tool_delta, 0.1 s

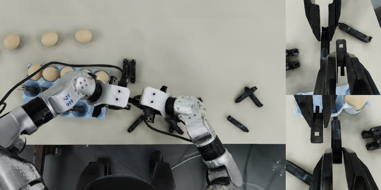R 30 821 122, -79 57 20, 25 1 97, 13. L -13 797 109, 62 77 -16, -24 -1 -97, 13. Camera 864, 6 98 17, 100 -6 0

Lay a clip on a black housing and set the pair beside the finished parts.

R500500500500500500487 L502499499500500501487
